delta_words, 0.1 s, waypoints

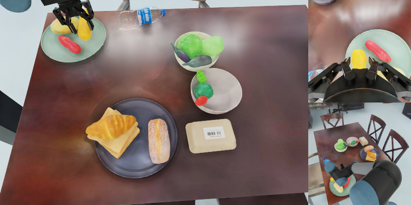R -274 560 604, 22 95 -24, -98 21 -6, 62. Camera 630, 1 89 45, 100 -1 0

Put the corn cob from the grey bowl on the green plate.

R left 20 up 60 away 10 tipaway 0 open 1
